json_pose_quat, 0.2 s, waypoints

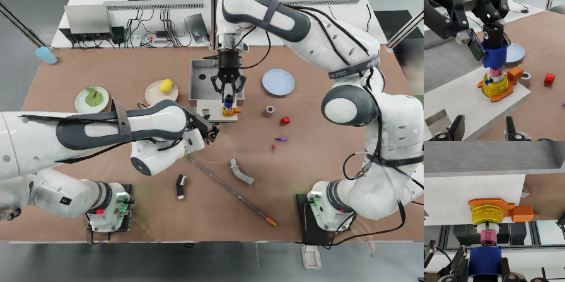R 344 -43 336, -80 -1 -60, 1 -100 0, 34. L 273 21 291, 66 -54 -53, -63 -78 0, 42. Camera -54 20 937, 35 1 -94, -1 -100 -1
{"right": {"position": [0.344, -0.043, 0.336], "rotation": [0.003, 0.895, 0.006, -0.446], "gripper": 0.034}, "left": {"position": [0.273, 0.021, 0.291], "rotation": [0.164, 0.824, -0.292, 0.457], "gripper": 0.042}}

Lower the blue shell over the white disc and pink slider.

{"right": {"position": [0.342, -0.045, 0.334], "rotation": [0.003, 0.896, 0.008, -0.444], "gripper": 0.000}}
